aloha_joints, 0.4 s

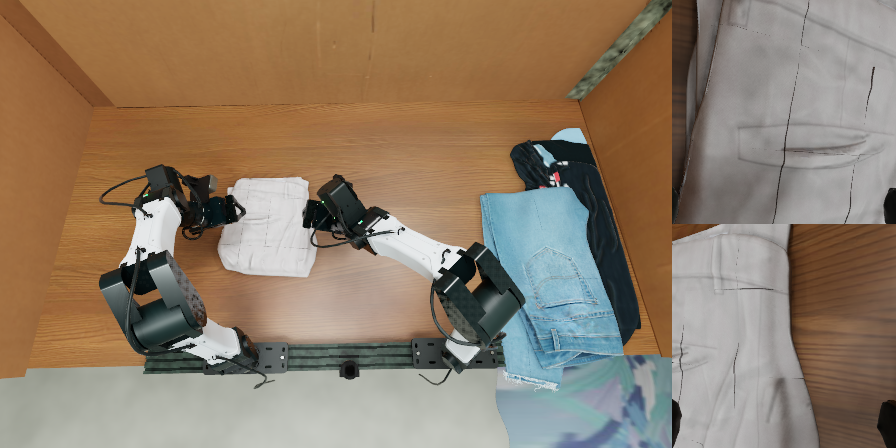R joints 42 105 65 -13 -3 49, 337 62 92, 42 44 -79, 0 -87 -49, 88. L joints 22 100 66 -46 27 11, 345 305 89, 31 -36 -88, 9 -91 40, 88. Camera 11 27 912, 35 0 -94, -2 -100 -1
[0.381, 1.753, 1.151, -0.800, 0.463, 0.184, 1.00, 0.741, 1.828, 1.133, -0.229, -0.058, 0.862, 1.00]

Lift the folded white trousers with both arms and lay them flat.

[0.463, 1.824, 1.210, -0.819, 0.601, 0.302, 1.00, 0.752, 1.894, 1.222, -0.263, -0.105, 0.881, 1.00]
